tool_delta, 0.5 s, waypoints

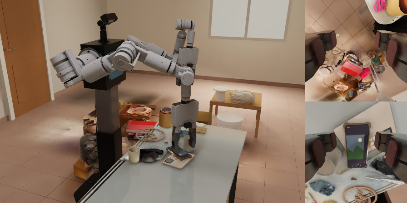R 179 825 1485, 0 100 1, -89 1 -46, 101. L 249 646 2169, -8 100 0, -88 -7 -47, 102. Camera 895, 0 34 94, 100 0 0

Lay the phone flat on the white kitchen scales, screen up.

R480503547500501496500 L500500500500500500500
